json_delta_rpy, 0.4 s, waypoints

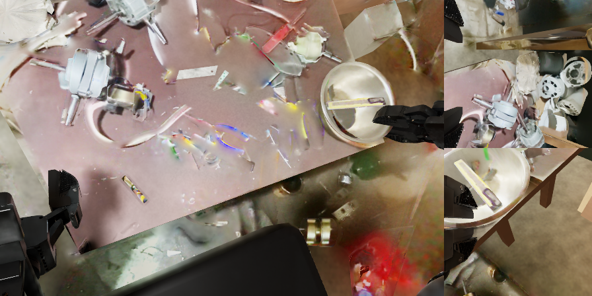R 246 -456 34, 38 28 -88, -72 -51 -47, 12. L 362 218 169, 78 -14 -61, -16 -99 2, 82. Camera 209 140 863, 12 -29 -95, -38 -90 23

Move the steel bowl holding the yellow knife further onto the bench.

{"right": {"position": {"x": -0.6, "y": -0.7, "z": 26.6}, "rotation": {"roll": -0.2, "pitch": 0.3, "yaw": 0.1}, "grip": 0.00}}
